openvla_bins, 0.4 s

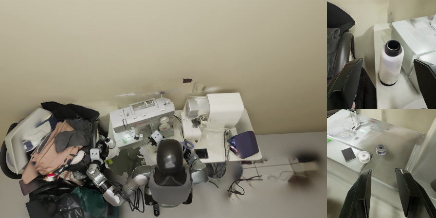R -80 173 1098, -66 -33 67, 69 -62 38, 28. L -374 234 1058, 5 -66 75, 100 5 -3, 60. Camera 1182, 2 -49 -87

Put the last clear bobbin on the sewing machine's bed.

214 113 147 126 181 223 90 128 128 128 128 128 128 189
